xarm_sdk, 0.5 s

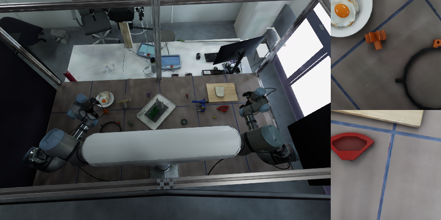R 434 -820 193, -6 -2 -100, 17 -99 1, 87. L 461 626 224, -1 7 -100, -62 -79 -5, 88. Camera -192 -6 1651, 42 -3 -91, -7 -100 0
right.set_servo_cartesian([434.3, -819.5, 193.1, 179.6, 3.4, 9.6])
right.set_gripper_position(844)
left.set_servo_cartesian([461.3, 626.0, 224.0, -177.1, 3.2, -38.0])
left.set_gripper_position(850)

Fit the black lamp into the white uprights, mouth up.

right.set_gripper_position(850)
left.set_servo_cartesian([433.4, 395.4, 230.2, -179.6, -6.2, -62.6])
